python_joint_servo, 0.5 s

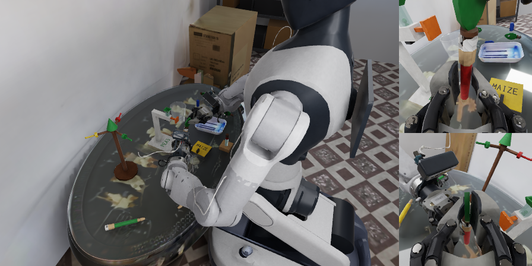R joints -51 -35 5 -102 -57 -5 -26, 377 -5 246, 38 92 2, 90 -38 24, 6. L joints 77 -68 -41 -65 90 -24 44, 399 4 156, 37 -93 5, -91 -38 -18, 15. Camera -47 700 958, 34 -64 -69, -89 -47 0
right.servo_j([-0.889, -0.603, 0.096, -1.784, -0.988, -0.081, -0.455])
right.gripper.move(0.006)
left.servo_j([1.342, -1.188, -0.722, -1.126, 1.564, -0.412, 0.771])
left.gripper.move(0.015)

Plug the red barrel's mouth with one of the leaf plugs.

right.servo_j([-0.892, -0.615, 0.094, -1.762, -0.994, -0.084, -0.472])
right.gripper.move(0.000)
left.servo_j([1.342, -1.186, -0.722, -1.126, 1.564, -0.412, 0.769])
left.gripper.move(0.000)
